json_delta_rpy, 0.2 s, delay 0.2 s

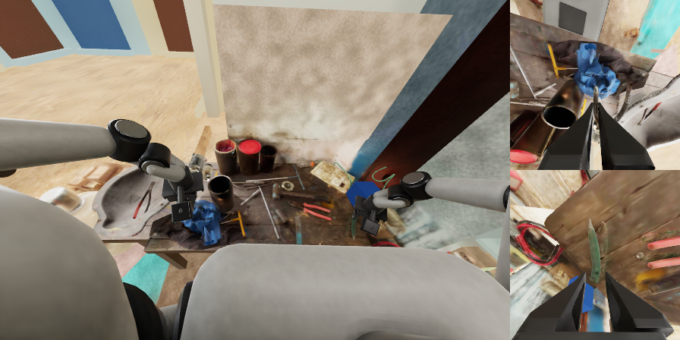R 353 -374 40, 0 0 -100, 50 86 0, 31. L 324 252 192, 2 1 -100, -29 96 0, 8. Base. Camera 65 62 614, 69 -1 -73, 1 -100 3

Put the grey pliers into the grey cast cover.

{"right": {"grip": 0.35}, "left": {"position": {"x": 6.3, "y": 28.3, "z": -0.9}, "rotation": {"roll": -0.1, "pitch": -0.3, "yaw": -1.1}, "grip": 0.00}}
